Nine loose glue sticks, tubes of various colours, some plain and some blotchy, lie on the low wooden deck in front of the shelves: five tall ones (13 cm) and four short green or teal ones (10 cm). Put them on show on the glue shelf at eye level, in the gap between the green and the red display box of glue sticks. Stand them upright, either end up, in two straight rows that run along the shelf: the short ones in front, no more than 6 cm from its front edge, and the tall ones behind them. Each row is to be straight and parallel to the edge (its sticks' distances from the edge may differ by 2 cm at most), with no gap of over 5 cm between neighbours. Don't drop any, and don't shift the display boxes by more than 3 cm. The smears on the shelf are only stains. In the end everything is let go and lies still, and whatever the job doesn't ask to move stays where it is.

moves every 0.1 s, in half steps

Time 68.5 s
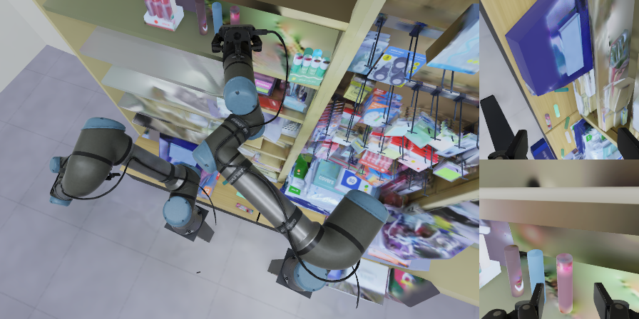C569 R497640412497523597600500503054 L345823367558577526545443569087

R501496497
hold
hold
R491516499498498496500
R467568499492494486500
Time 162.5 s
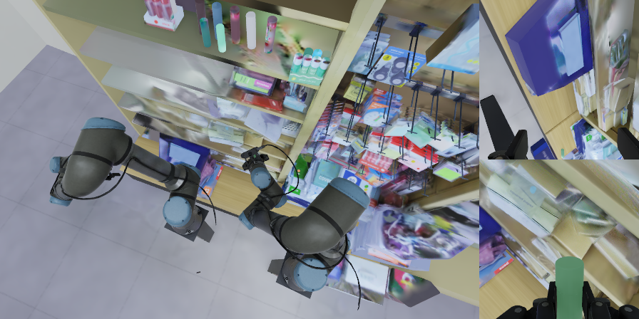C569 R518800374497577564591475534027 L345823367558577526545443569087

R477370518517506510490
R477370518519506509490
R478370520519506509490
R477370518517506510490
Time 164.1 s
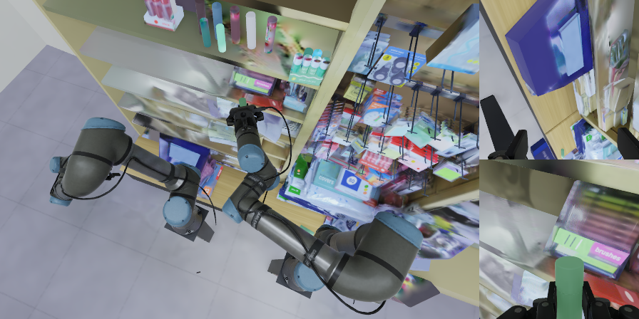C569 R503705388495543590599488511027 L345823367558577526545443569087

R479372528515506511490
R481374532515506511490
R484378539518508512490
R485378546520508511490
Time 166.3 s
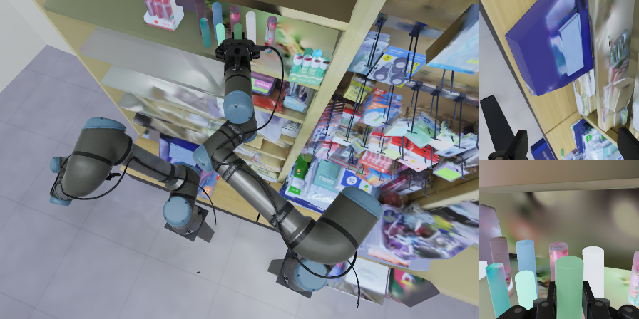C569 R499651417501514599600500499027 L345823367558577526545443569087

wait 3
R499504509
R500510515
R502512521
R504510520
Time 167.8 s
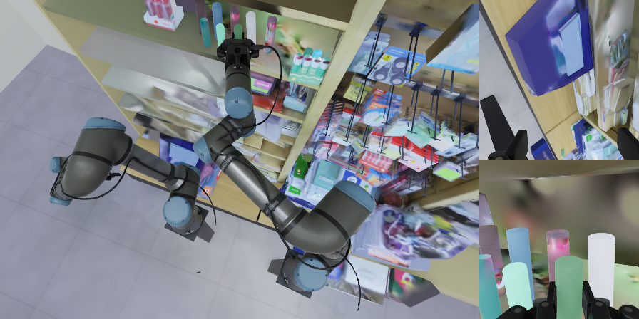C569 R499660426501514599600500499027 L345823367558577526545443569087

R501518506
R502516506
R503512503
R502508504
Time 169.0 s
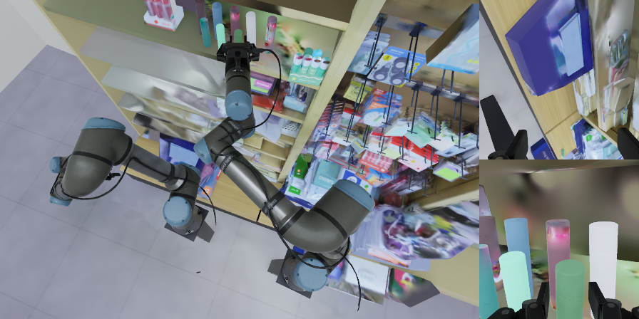C569 R499663426501514599600500499044 L345823367558577526545443569087

R501476467497500499500
R503472460496500500500
R501466452489500500510
R500468450483500501510
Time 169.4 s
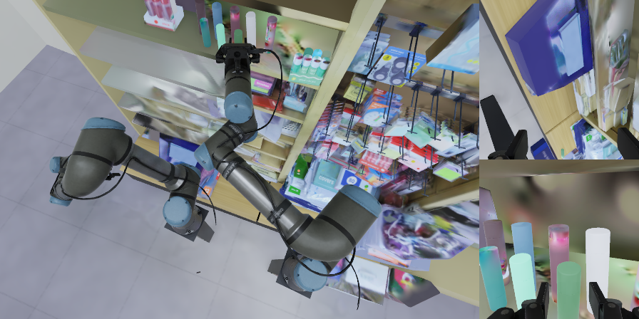C569 R499659419501519598600499499049 L345823367558577526545443569087

R500466450478500500509
R502464454481500502500
R503470462483500501500
R502476469484500503500
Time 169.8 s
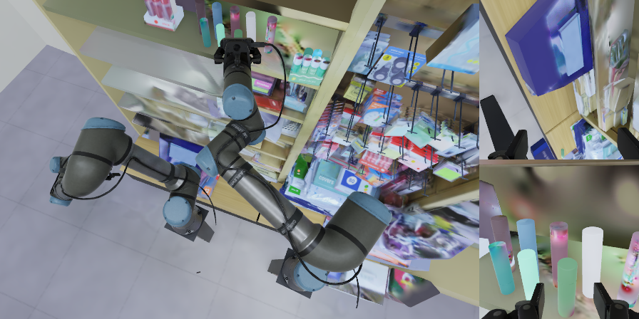C569 R499654412501531595600499499053 L345823367558577526545443569087

R501484482490500502500
R501490491
R501494497
R502494499
R502496499
R502496499
R502496499
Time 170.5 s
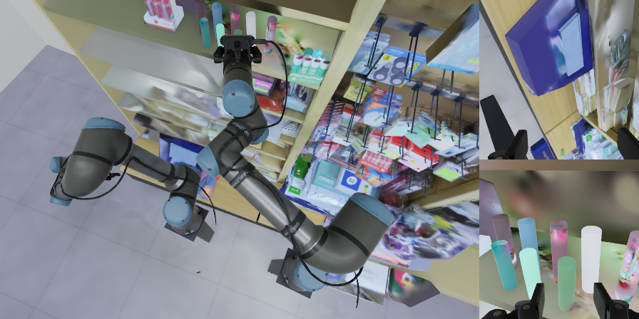C569 R499653410501534594600500499053 L345823367558577526545443569087

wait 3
R499508498499498498500
R496538491494492492500
R491580480489482483500
R488620466483474475500
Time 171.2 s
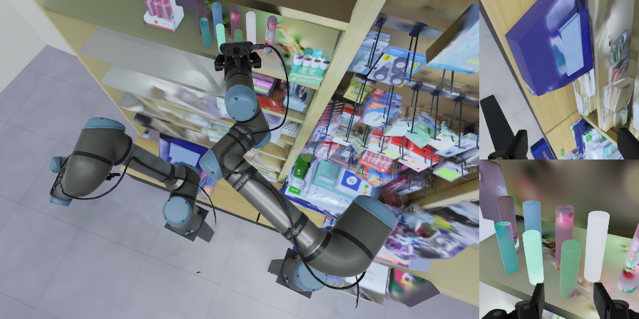C569 R498662408496538592600493507053 L345823367558577526545443569087

R490650452481466471500
R495672437478462468500
R503684425478458468500
R508682416479458470500
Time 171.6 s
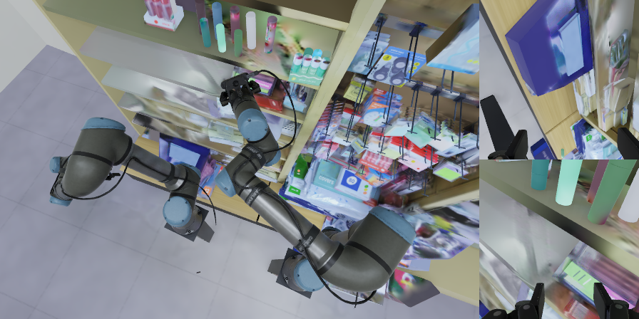C569 R497692396484552584592477532053 L345823367558577526545443569087

R513672414481460476500
R515650418482464479500
R514618431487472484500
R511574454492482491500
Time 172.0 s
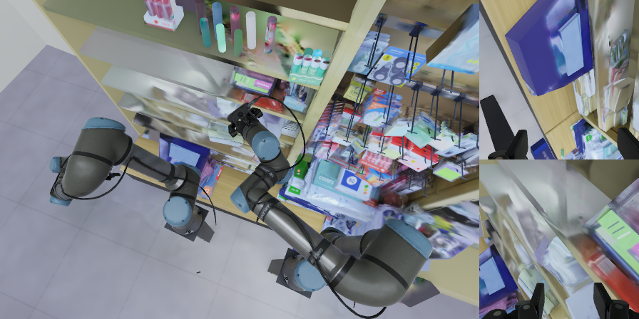C569 R500718382474563573579470553053 L345823367558577526545443569087

R505534481497492497500
R502510495
hold
R500504500
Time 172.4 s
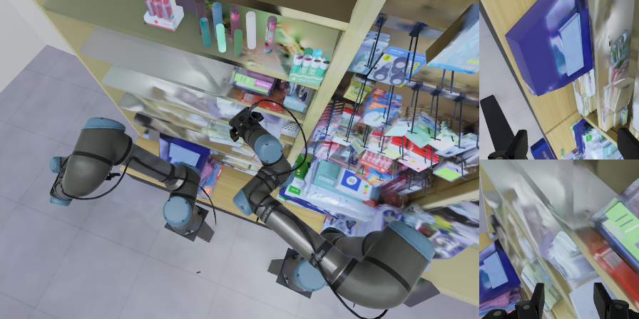C569 R500720380473564572578470555053 L345823367558577526545443569087

hold
hold
R502528504498500494500
R509602511490498482500
R529708516479494466500
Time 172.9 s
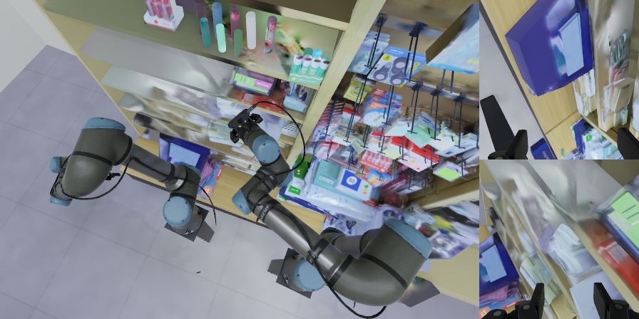C569 R501731381476568570575467557053 L345823367558577526545443569087

R559808505466488451500
R547724498474492465500
R575754472468490461500
R616802436459486454500
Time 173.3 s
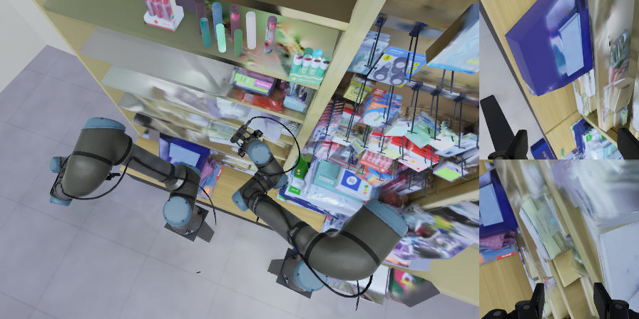C569 R513779379492584554562462569053 L345823367558577526545443569087

R609768439461488460500
R629752404458486462500
R660756360451484460500
R645726371455486465500
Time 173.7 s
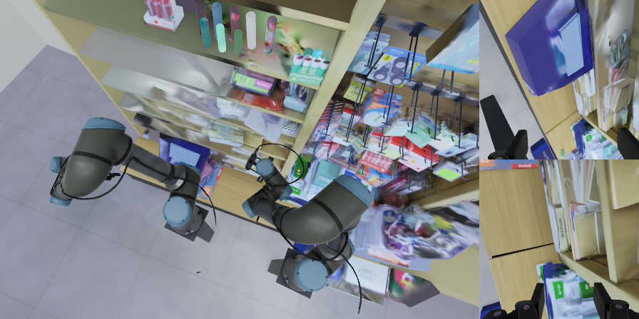C569 R539830359513596527545470584053 L345823367558577526545443569087

R644678354455488471500
R650654330452486473500
R635634347458488477500
R606588366465492484500
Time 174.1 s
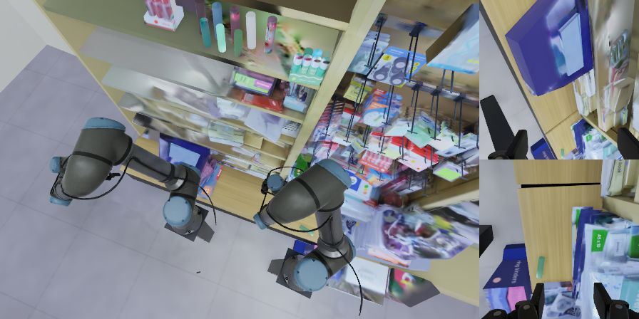C569 R563855333526596503535488593053 L345823367558577526545443569087

R591562381470494486500
R591560377470492486500
R538522447487496495500
R509506485
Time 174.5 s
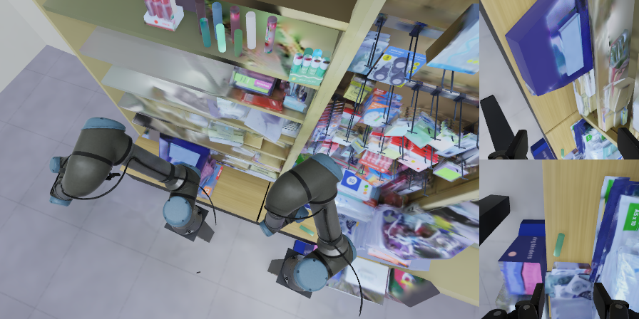C569 R575863317532594491531499595053 L345823367558577526545443569087

hold
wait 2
R502506504
R509526511498504505500
R523556523497508512500
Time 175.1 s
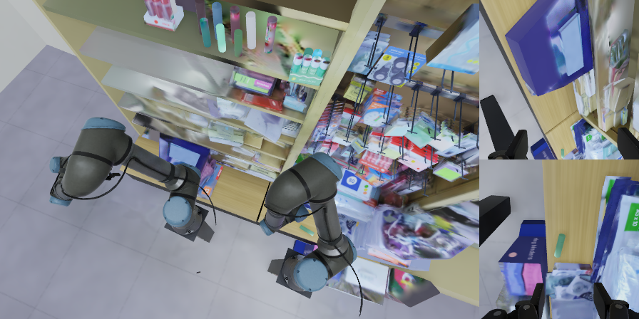C569 R576866318530595489533500594053 L345823367558577526545443569087

R540588533495512519500
R561616535497512523500
R581642531498514527500
R600664516502514530500
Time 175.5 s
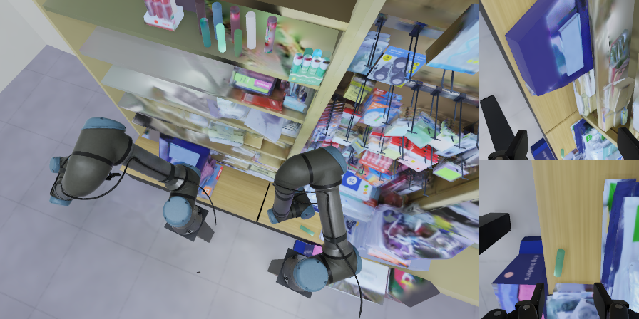C569 R587888324514598486540507591053 L345823367558577526545443569087

R614680497506516530500
R623688472511514530500
R623688446515514526500
R612678422519512524500
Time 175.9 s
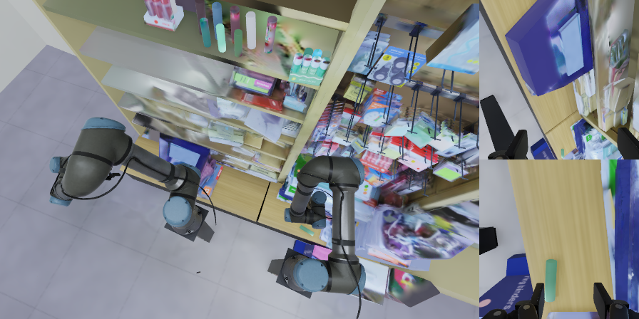C569 R609921319495600493547508588053 L345823367558577526545443569087

R594664404521512519500
R572642398520510516500
R550616403517508510500
R532586421513506505500
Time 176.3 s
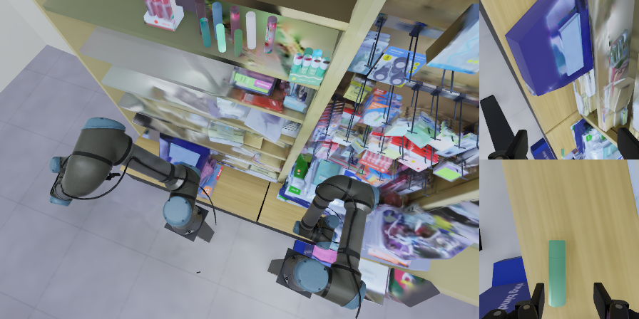C569 R622946302486599506551502586053 L345823367558577526545443569087

R515552448510504502500
R505524476
R501506493
hold
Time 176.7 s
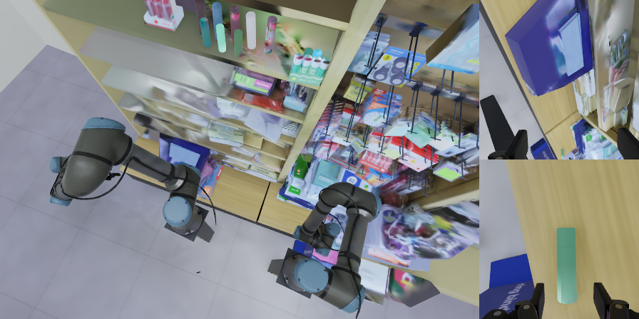C569 R623951297486599509553500585053 L345823367558577526545443569087

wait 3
R493508503
R487516505
R484522509
R486524508
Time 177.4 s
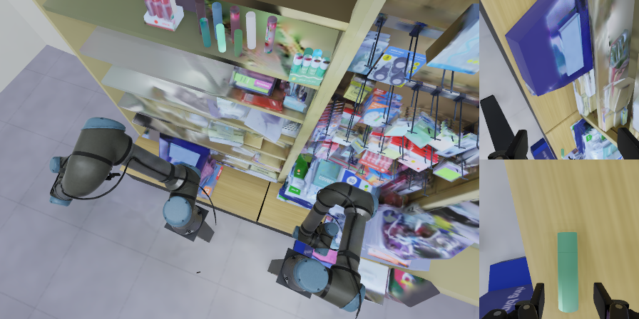C569 R621954298485599509553500585053 L345823367558577526545443569087

R487524510
R486524508
R486524508
R488526507
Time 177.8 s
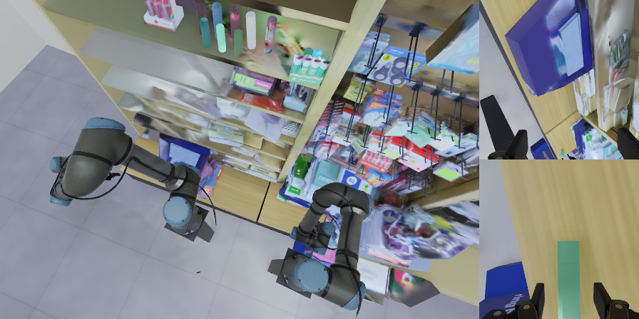C569 R619958299485599509553500585053 L345823367558577526545443569087

R490526507
R492526506
R493526503
R493524503
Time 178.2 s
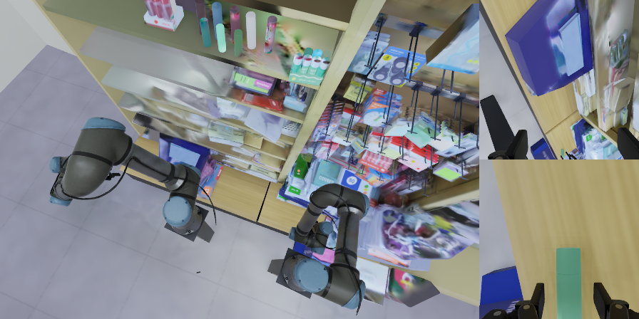C569 R618963300485598509553500585053 L345823367558577526545443569087

R494520502
R496518502
R498512501
R500510500
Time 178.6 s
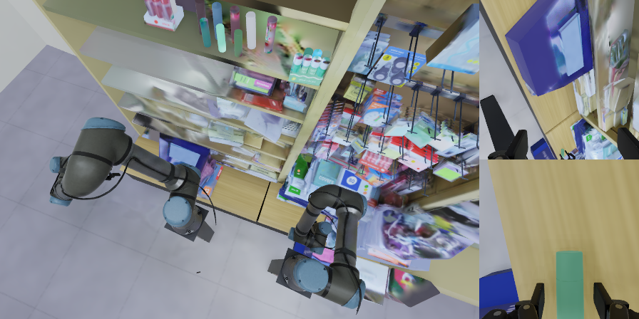C569 R617966301485598509553500585053 L345823367558577526545443569087

R500504500498498501460
R500504500498498501460
R500500500500500500460
R500500504502500499464
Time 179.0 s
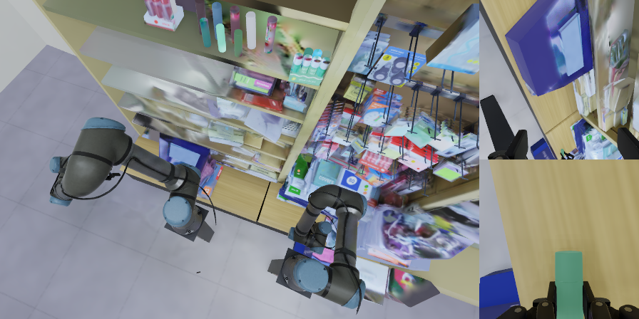C569 R617966301485599509552500585027 L345823367558577526545443569087

R501498502502500499473
R499500498500500500473
R500486500500500500473
R501472502
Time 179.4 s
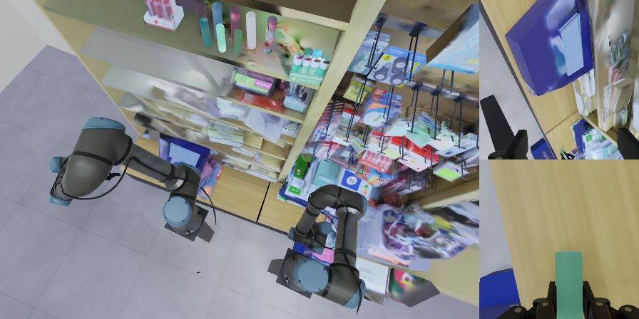C569 R617965300485599509552500585027 L345823367558577526545443569087

R501446506501500502490
R501432513
R495418519503502503490
R492414527506502504490
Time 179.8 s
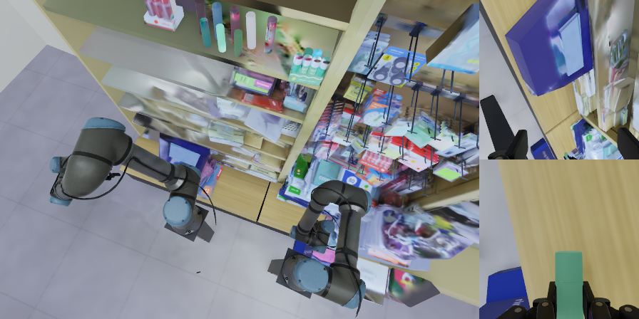C569 R616953302484598510553500585027 L345823367558577526545443569087

R488424529506504504490
R489436526505502502490
R491456519504502500490
R494464516
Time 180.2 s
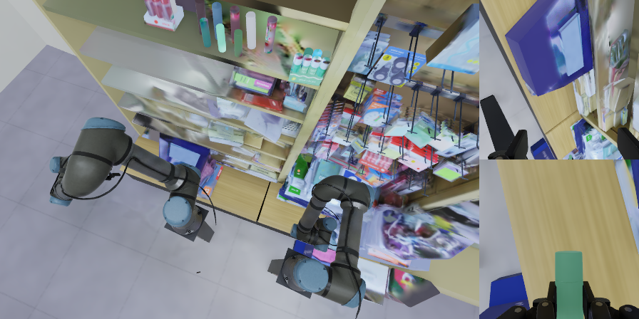C569 R614942306482598513554499584027 L345823367558577526545443569087

R498482510
R501490506
hold
hold
R495478513503502503490
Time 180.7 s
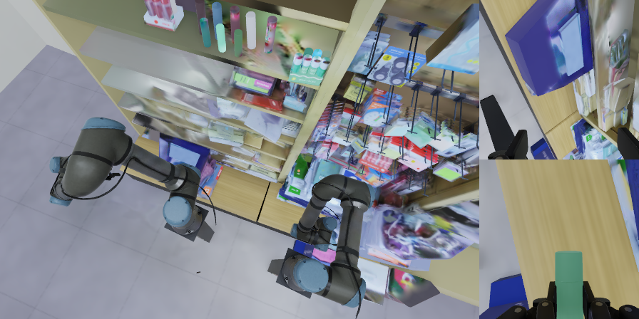C569 R614941307482598513554498584027 L345823367558577526545443569087

R490458524505504507490
R483428536508504508490
R479416542509504507490
R473396548509506507490
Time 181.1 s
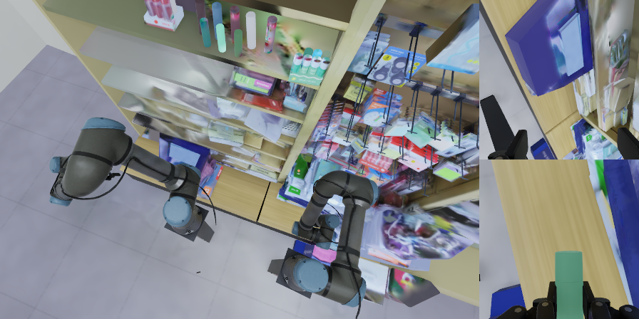C569 R611928313478596518556497583027 L345823367558577526545443569087

R469388555510508509490
R467380555510508509490
R465380552513508510490
R464380548513508510490
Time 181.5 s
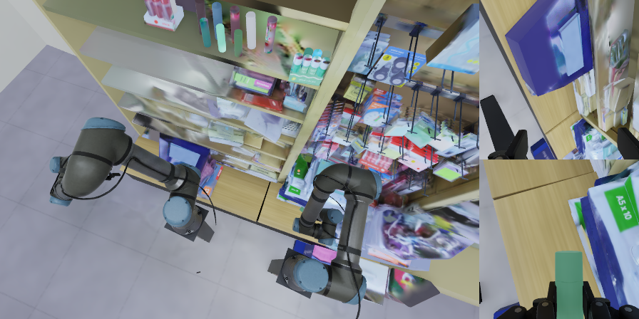C569 R605907323474593526561495579027 L345823367558577526545443569087

R461378547511510511490
R460378545510510509490
R462378542511512511490
R460378539513510510490
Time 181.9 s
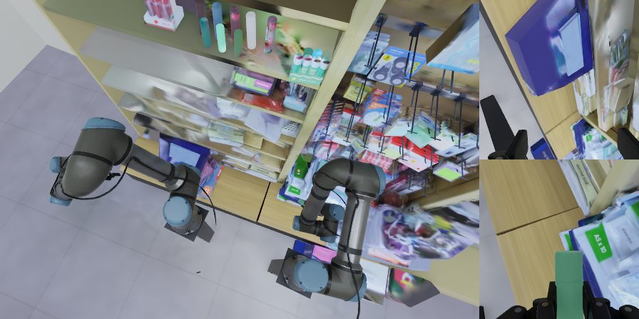C569 R598885330470589534566494575027 L345823367558577526545443569087

R460378539511510511490
R457376538511510511490
R457378538511512511490
R457378536513512510490
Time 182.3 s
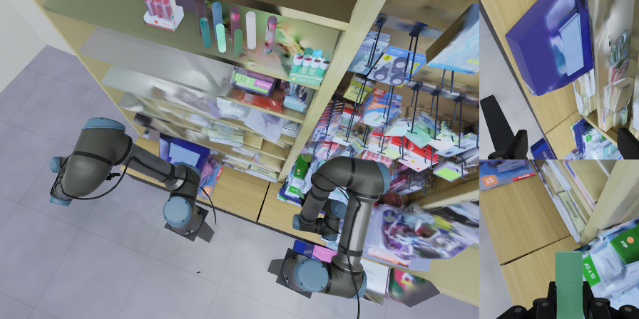C569 R590863337467585542572494569027 L345823367558577526545443569087

R457378538512510508490
R455378538513510510490
R455378538511510511490
R455380538513510510490
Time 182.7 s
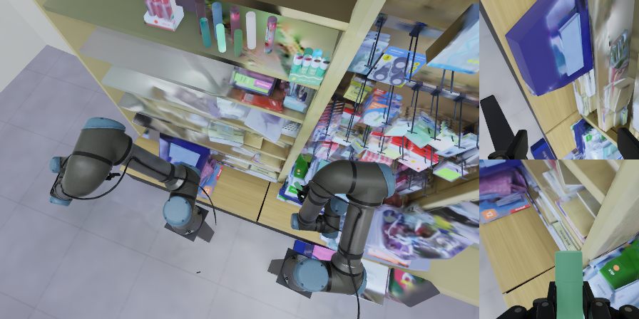C569 R582841344465579551577493564027 L345823367558577526545443569087

R455378538513510510490
R455380538513510510490
R455378538513510510490
R455378537515510509490
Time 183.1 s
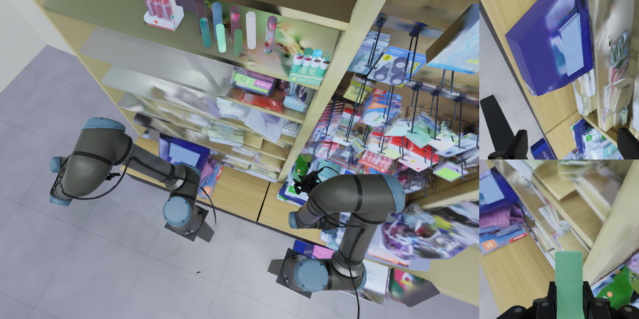C569 R574818351464572559581493558027 L345823367558577526545443569087

R455380537517512508490
R454380535517512510490
R454380535517512510490
R454378535517512510490
